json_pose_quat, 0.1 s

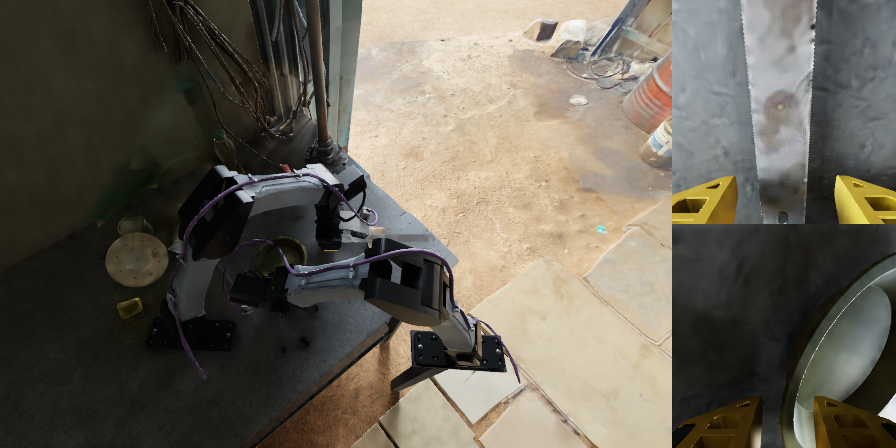R 139 104 23, 54 13 -83, 79 27 55, 22. L 272 -5 22, -1 -9 -100, -100 -1 1, 45. Camera -154 -41 835, 50 3 -87, 6 -100 0
{"right": {"position": [0.139, 0.104, 0.023], "rotation": [0.188, 0.564, 0.774, 0.218], "gripper": 0.022}, "left": {"position": [0.272, -0.005, 0.022], "rotation": [0.034, 0.709, -0.704, 0.028], "gripper": 0.045}}

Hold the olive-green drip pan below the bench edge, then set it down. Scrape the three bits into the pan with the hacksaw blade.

{"right": {"position": [0.138, 0.106, 0.021], "rotation": [0.177, 0.567, 0.773, 0.221]}, "left": {"position": [0.274, -0.009, 0.019], "rotation": [0.037, 0.709, -0.704, 0.033], "gripper": 0.044}}
